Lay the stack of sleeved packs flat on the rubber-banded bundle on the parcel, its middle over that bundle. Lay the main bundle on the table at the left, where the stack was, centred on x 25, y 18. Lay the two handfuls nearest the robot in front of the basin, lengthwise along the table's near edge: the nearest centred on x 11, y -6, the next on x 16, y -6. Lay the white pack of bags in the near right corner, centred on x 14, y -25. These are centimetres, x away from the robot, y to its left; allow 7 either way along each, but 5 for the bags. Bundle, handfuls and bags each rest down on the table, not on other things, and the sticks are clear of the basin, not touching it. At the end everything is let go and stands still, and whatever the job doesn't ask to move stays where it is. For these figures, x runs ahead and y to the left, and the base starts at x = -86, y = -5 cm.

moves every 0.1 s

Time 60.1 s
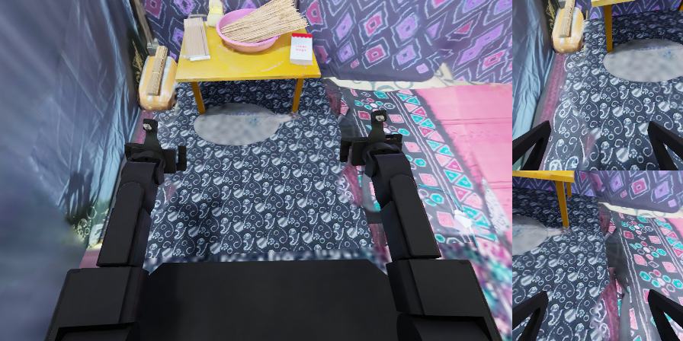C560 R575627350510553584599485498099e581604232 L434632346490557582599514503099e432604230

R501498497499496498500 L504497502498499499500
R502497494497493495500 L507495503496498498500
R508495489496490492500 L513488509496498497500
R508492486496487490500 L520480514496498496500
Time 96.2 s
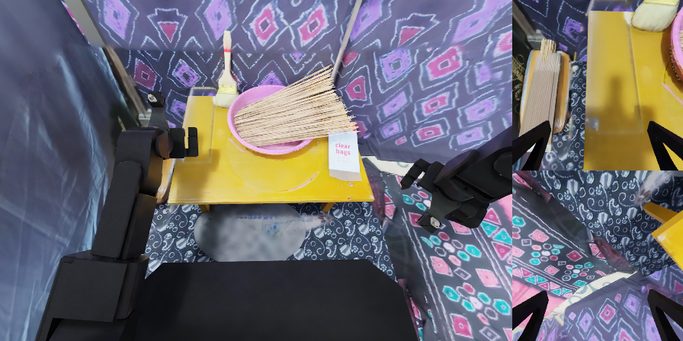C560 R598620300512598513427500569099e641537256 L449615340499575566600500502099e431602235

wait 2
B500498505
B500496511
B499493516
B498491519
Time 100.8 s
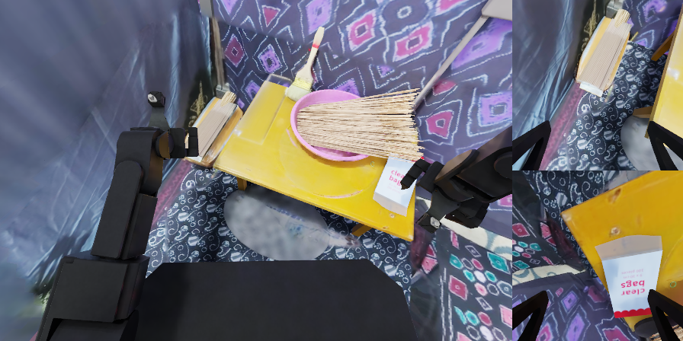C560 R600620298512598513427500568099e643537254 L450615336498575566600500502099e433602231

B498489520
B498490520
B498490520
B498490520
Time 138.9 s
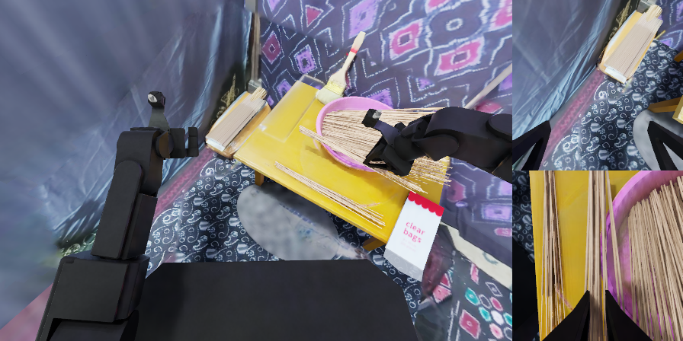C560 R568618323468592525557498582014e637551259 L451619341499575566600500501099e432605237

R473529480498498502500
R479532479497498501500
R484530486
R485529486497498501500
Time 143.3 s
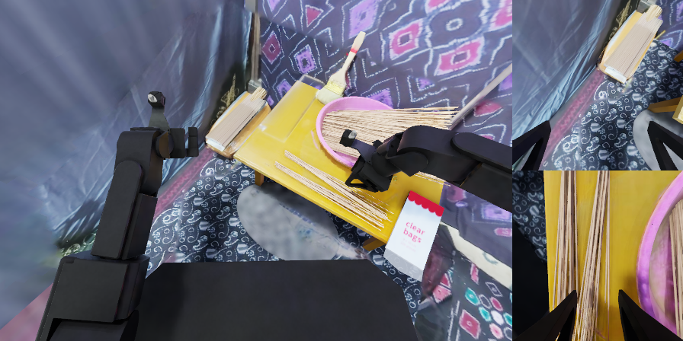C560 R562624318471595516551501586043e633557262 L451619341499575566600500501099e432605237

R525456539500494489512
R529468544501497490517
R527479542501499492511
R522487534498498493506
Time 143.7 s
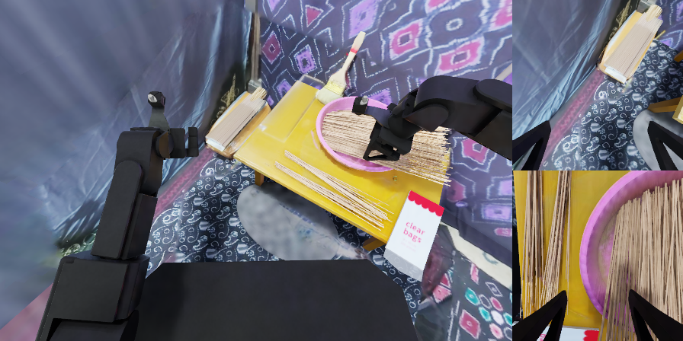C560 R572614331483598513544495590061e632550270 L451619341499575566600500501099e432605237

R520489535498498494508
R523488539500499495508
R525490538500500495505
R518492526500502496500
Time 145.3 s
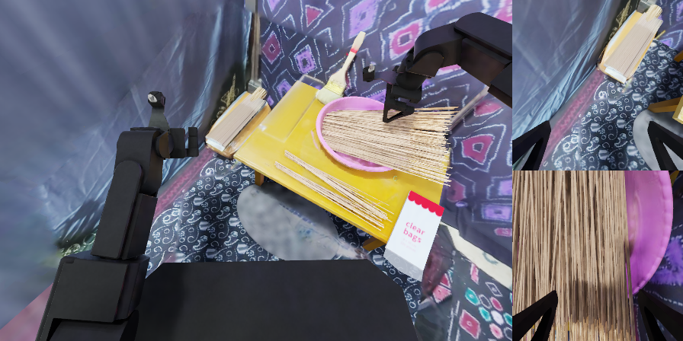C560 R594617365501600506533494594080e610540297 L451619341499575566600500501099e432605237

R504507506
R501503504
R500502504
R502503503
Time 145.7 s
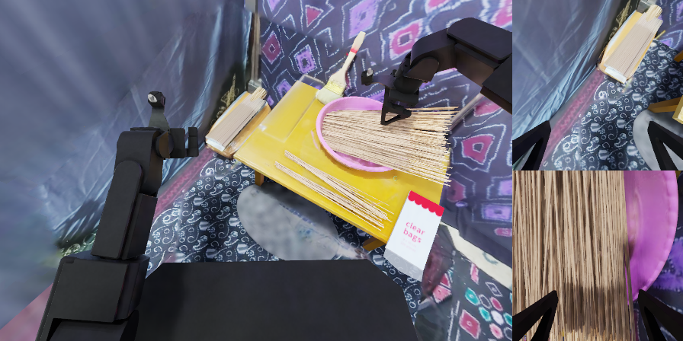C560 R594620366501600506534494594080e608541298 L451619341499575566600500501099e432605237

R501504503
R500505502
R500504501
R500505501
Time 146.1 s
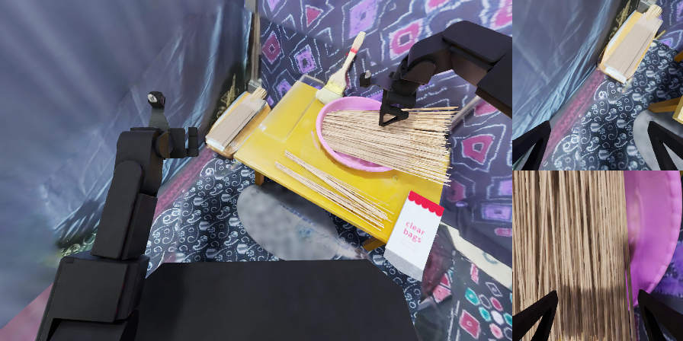C560 R594622367501600507534494594080e607541299 L451619341499575566600500501099e432605237

R501506500
R501505500
hold
hold
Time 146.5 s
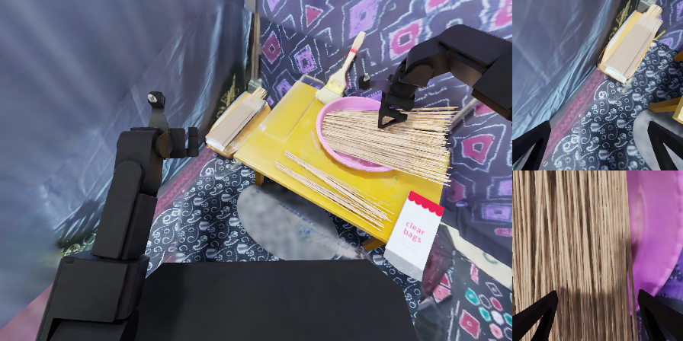C560 R594624366501600506534494594080e606541300 L451619341499575566600500501099e432605237

hold
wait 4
R500501501500500500495
R500503501501500500495
R500504501500500499495
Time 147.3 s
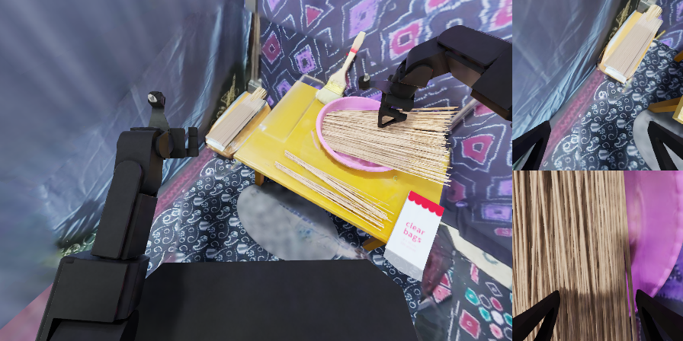C560 R594624367501600507534493594075e605542300 L451619341499575566600500501099e432605237

R499506499
R499507499
R499507499
R501506498
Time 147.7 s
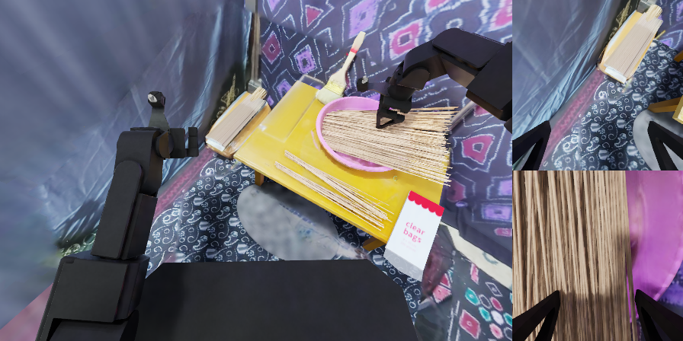C560 R594626367502600507534493594074e604542301 L451619341499575566600500501099e432605237

R500504498
R500502498
R500501499
R499501499
R500502499
hold
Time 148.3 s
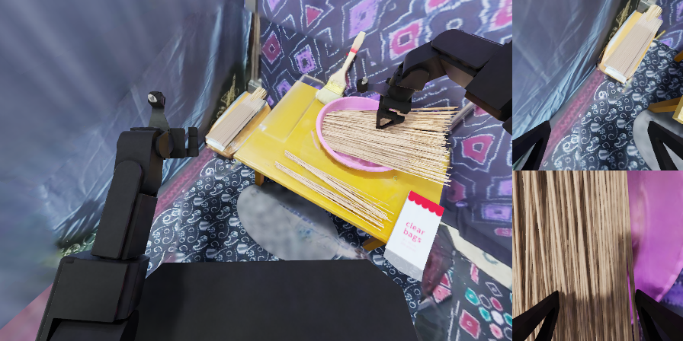C560 R594627367502600507534493594074e603542301 L451619341499575566600500501099e432605237

hold
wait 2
R499501499500500500494
R499500499500500500494
R499500499500500501488
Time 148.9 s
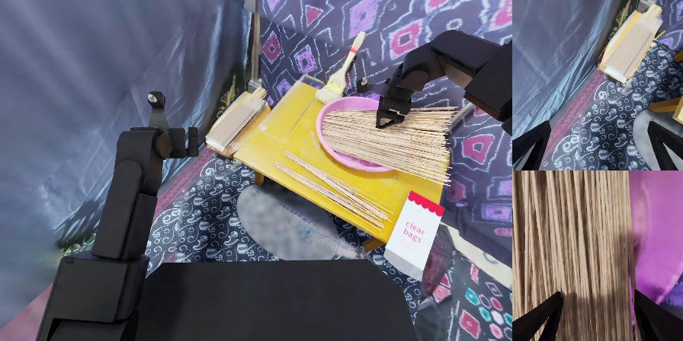C560 R594627367502600507534493594068e603542301 L451619341499575566600500501099e432605237

R500500499500500501488
R500500499500500501494
R499500499500500500494
R500495499500500500494
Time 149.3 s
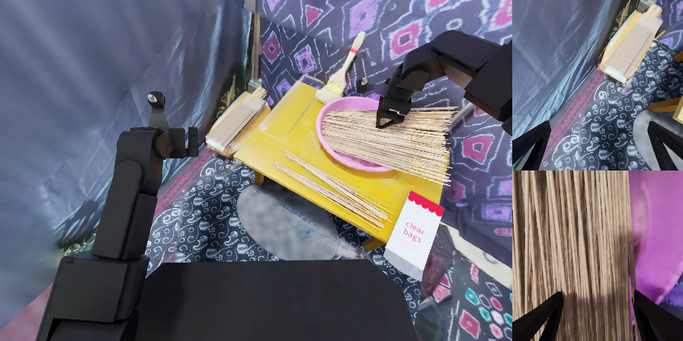C560 R594627367502600506534493594068e603542301 L451619341499575566600500501099e432605237

R500491499500500501504
R500483500501500503500
R501474501502500504500
R506464502504501506500
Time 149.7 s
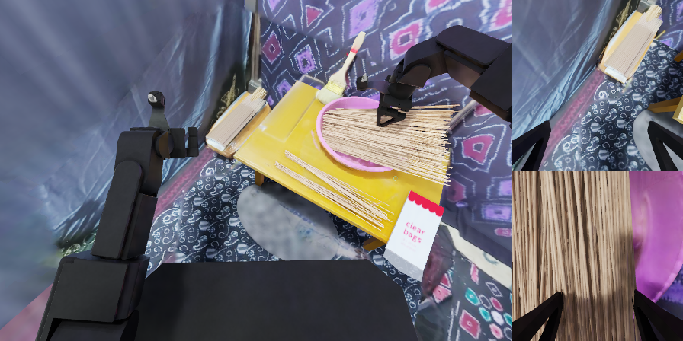C560 R593623366500600505534495594068e606541299 L451619341499575566600500501099e432605237

R506459503505500508500
R505459505505500507500
R503459507506500506500
R500470508505500504500
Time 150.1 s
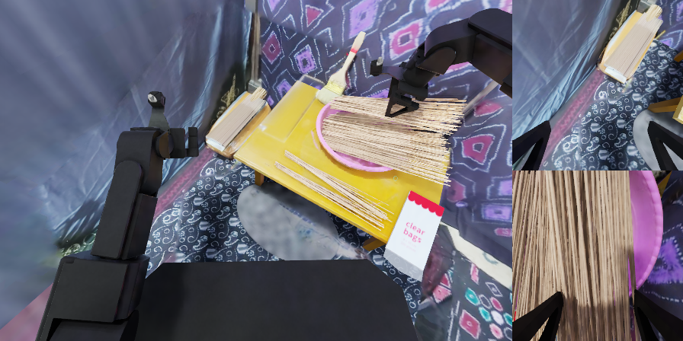C560 R593613365492599508535495594068e613539295 L451619341499575566600500501099e432605237

R502481506504500502500
R503487505
R503488504
R504488504
R504488504
R504488504
R504488504
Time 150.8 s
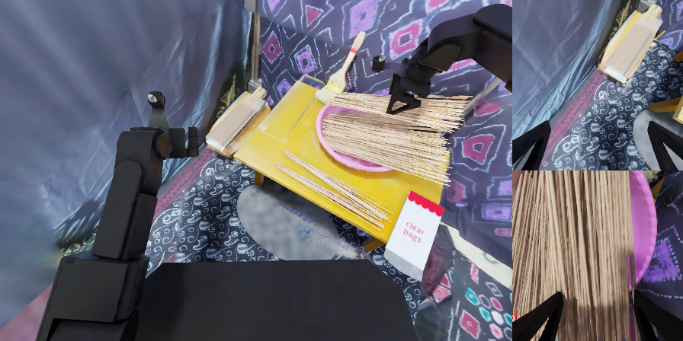C560 R593612366491599509534495594068e614538295 L451619341499575566600500501099e432605237

R504490504
R502490504
R502490504
R502490504
R502490504
R502490504
R502490504
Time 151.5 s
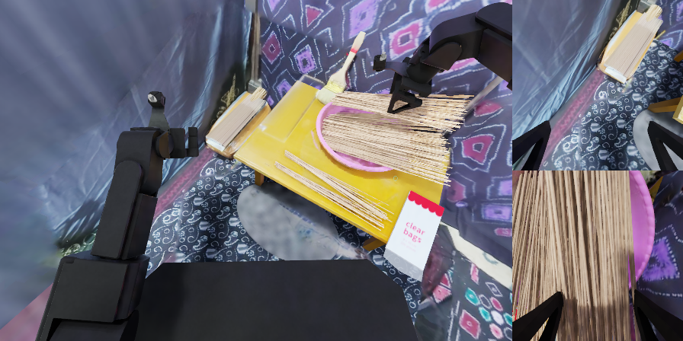C560 R594611366491599510534494594068e614538295 L451619341499575566600500501099e432605237

R502492503
R501496501
hold
hold
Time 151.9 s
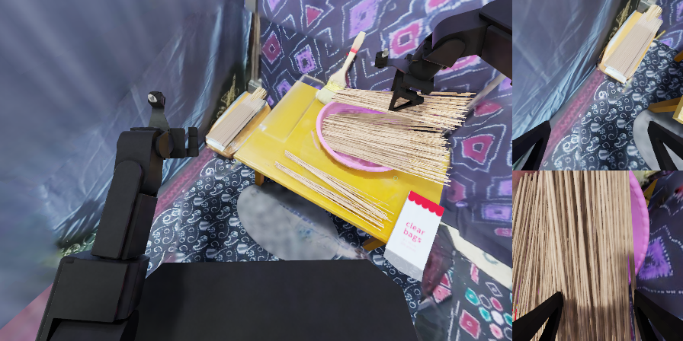C560 R594609366491599511534493594068e615537294 L451619341499575566600500501099e432605237

hold
hold
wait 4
R491500497500495501500
R482501492500491502500
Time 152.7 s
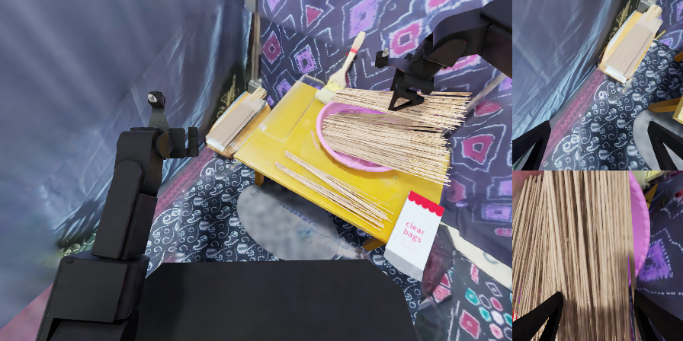C560 R592609366489599511532493595068e615537294 L451619341499575566600500501099e432605237

R472502488500486502500
R466505483500483503500
R479508487499489501500
R479510484499489501500
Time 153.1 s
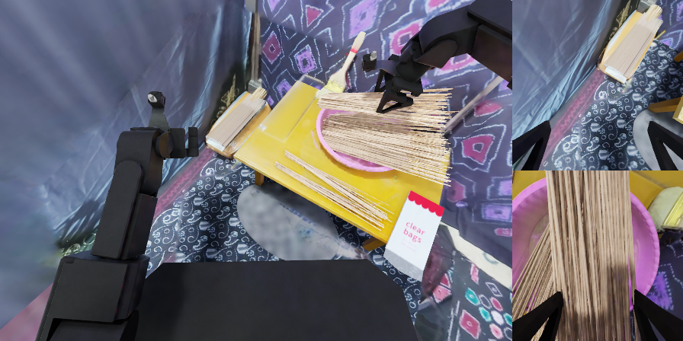C560 R582607362483598510515493599068e615538294 L451619341499575566600500501099e432605237

R473509483499486501500
R474508484499487502500
R471509487499486501500
R466509486499483501500
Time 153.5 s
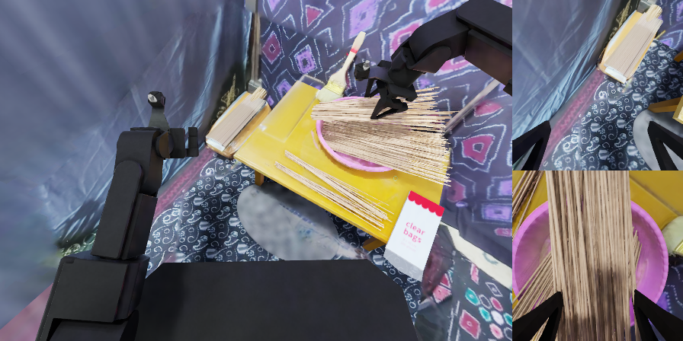C560 R575608358480598507498492600068e615539294 L451619341499575566600500501099e432605237

R467508489499487502500
R460509491500486502500
R460509491500483501500
R466508492499487502500e485497512
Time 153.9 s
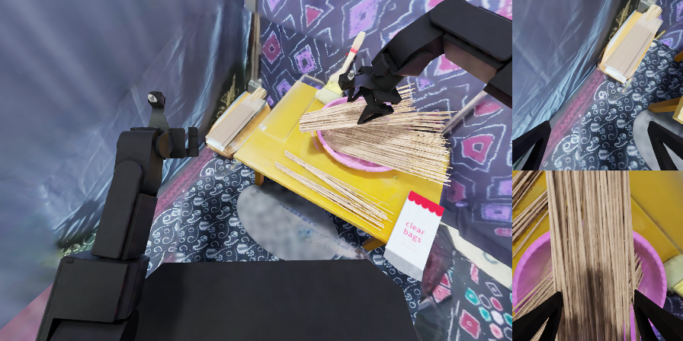C560 R563609355476597504481491598068e611540296 L451619341499575566600500501099e432605237

R461507494500486502500e481495515
R466507493501482497500
R469503496501487499500
R462501496501485501500
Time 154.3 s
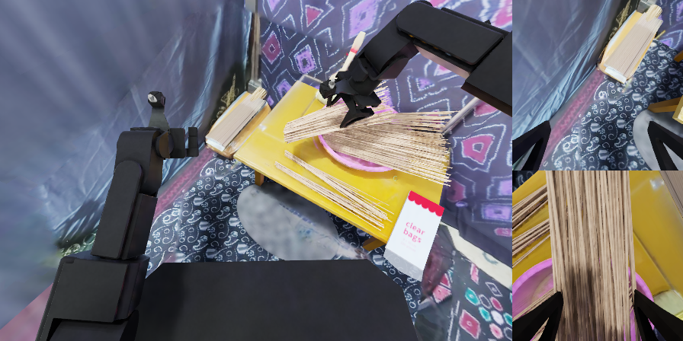C560 R553611353474597501464489593068e605539301 L451619341499575566600500501099e432605237

R463504496501482500500e474488518
R469503497500487499500e477486516
R467504501501485498500
R466509505501483499500
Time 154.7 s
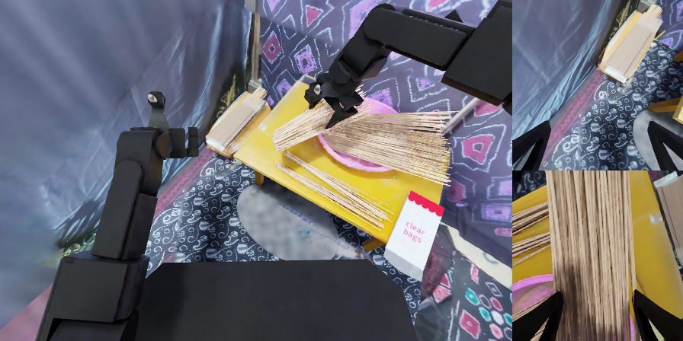C560 R542612353473596497446488583068e597535306 L451619341499575566600500501099e432605237

R473508501500488498500
R473510507500488497500
R474515513499486498500e450487518
R481514515501489495500
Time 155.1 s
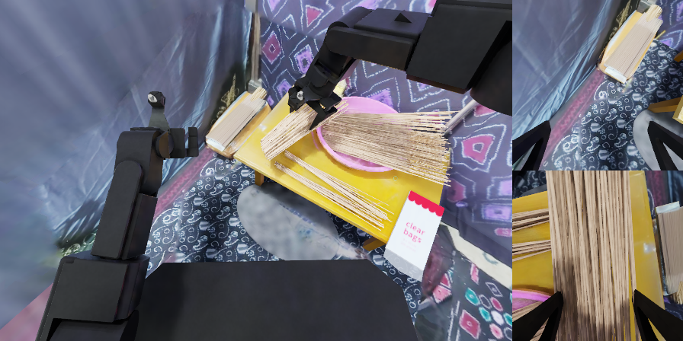C560 R531616355474596491431488572068e583532311 L451619341499575566600500501099e432605236

R477514514501489496500
R480520516500488497500
R488517515501492495500
R487520512501494496500
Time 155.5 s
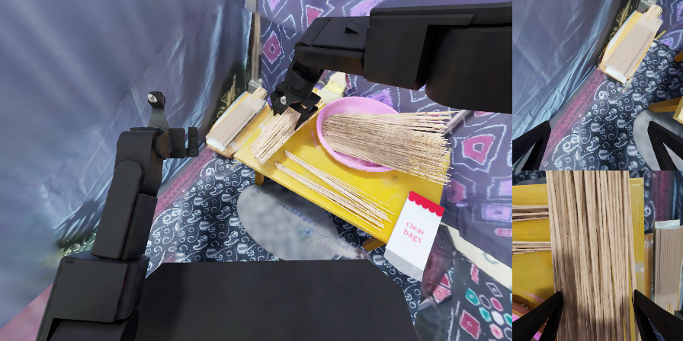C560 R522621360476596488421488560068e565532314 L451619341499575566600500501099e432605236

R491526512500494497500
R497525508500498495500
R497528500499500496500
R500524500
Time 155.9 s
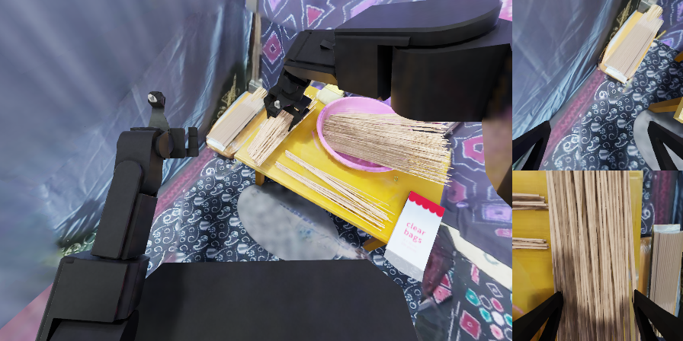C560 R520628363477596487418489557068e554536314 L451619341499575566600500501099e432605236

R502524502501501497500
R500517499
R499515498
R498513499
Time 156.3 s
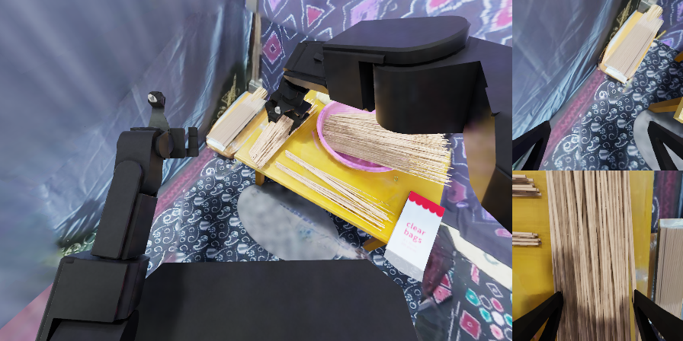C560 R521633364477597488419488557068e550540313 L451619341499575566600500501099e432605236

R498515498
R497515496
R498513497
R498511497
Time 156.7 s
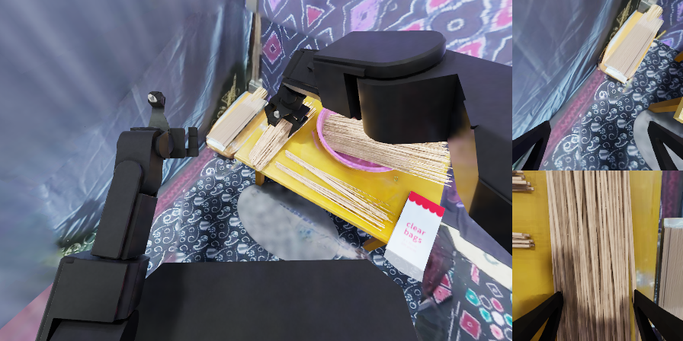C560 R520636364477597487419489557068e546543311 L451619341499575566600500501099e432605236

R499512498
R498511497
R498509496
R497507495
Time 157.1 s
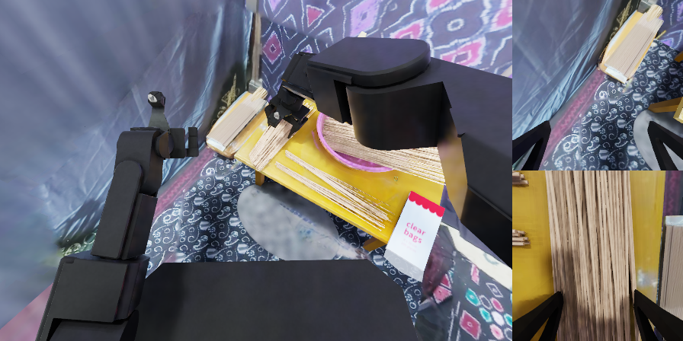C560 R521638364478597488419489558068e543545310 L451619341499575566600500501099e432605236

R497507494
R497506495
R498506495
R497506495
R497507495
R498507495
R498507495
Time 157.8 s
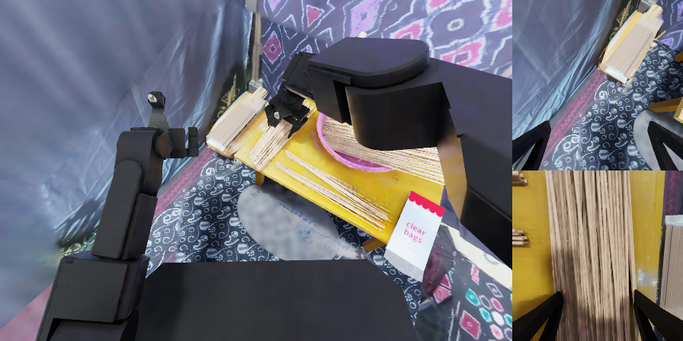C560 R521638364477597488419488558068e543545310 L451619341499575566600500501099e432605236

R497507494
R497507494
R497506494
R498506495
R498506495499498499527
R498506495499499499527
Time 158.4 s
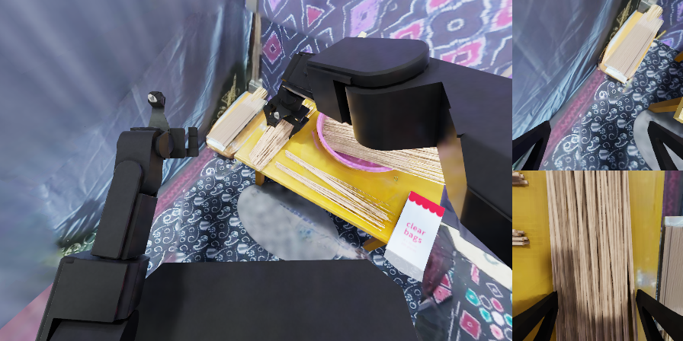C560 R520638364477597488419488557084e542545310 L451619341499575566600500501099e432605236

R498507495499499498518
R498507495
R499507495e496504498
R497507494e498503499
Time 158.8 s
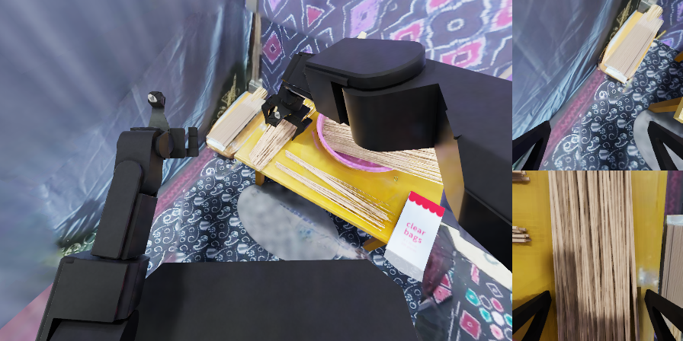C560 R521638365479597488419489557093e542545310 L451619341499575566600500501099e432605236

R497507494
R495499493
R497492493
R497480494
